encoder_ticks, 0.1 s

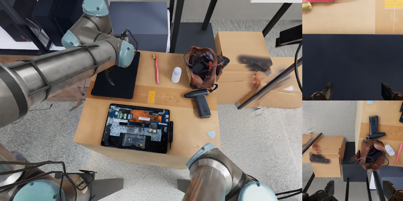R joints 45 -127 109 -95 -70 -41, 377 -365 445, 50 -2 -86, 1 100 -1, 88. L joints 64 -70 104 -124 -90 -110, 570 177 89, 0 0 -100, -99 10 0, 87. Camera 73 -8 769, 41 0 -91, 1 -100 0
2556,602,3293,964,1254,1585,88,2778,1252,3237,632,1028,798,87

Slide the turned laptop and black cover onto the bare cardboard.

2556,602,3293,964,1254,1585,88,2675,1292,3207,619,1028,698,86
